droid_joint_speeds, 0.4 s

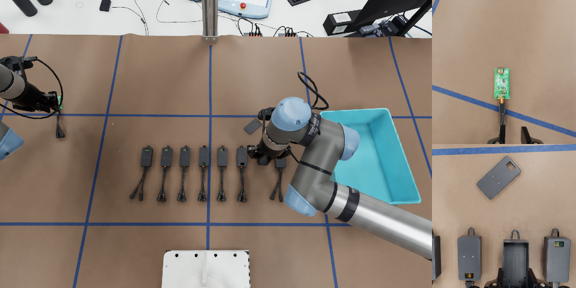R joints 33 -62 96 -84 114 67, 413 -195 43, -6 1 -100, -3 -100 -1, 35. L joints -58 -103 -84 -117 -119 -62, 591 551 74, 15 5 -99, 27 -96 -1, 26. Camera 193 -21 796, 34 -1 -94, -1 -100 1

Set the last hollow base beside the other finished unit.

[-0.01, 0.00, -0.05, 0.05, -0.01, 0.01, 1.00, -0.01, 0.00, 0.02, -0.02, 0.00, 0.00, 0.70]
